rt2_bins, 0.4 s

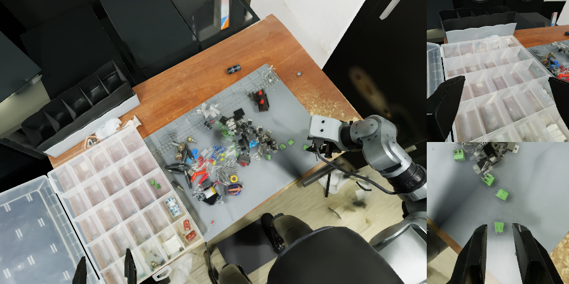R 231 -231 44, 34 37 -86, 72 -69 -1, 23. L 221 288 155, 91 -34 -25, -34 -94 6, 82. Camera 161 79 748, 26 -13 -96, -49 -87 -1

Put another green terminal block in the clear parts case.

0 127 127 113 128 128 128 180 128 128 128 128 128 128 0
